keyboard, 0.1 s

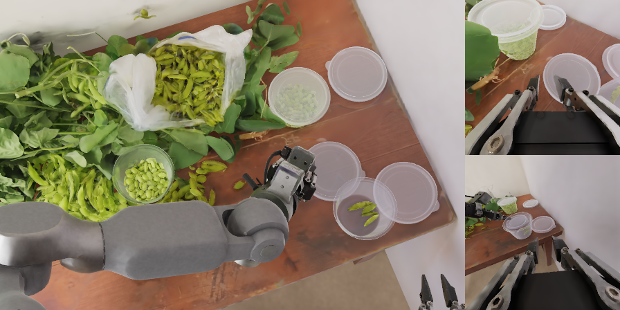R 343 1168 136, -2 49 87, 100 0 2, 30. L 141 1265 377, 34 72 61, 87 0 -49, 30. Camera 1284, 0 96 29, 100 0 0

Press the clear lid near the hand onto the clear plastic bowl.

R> x1 L> f2 w1
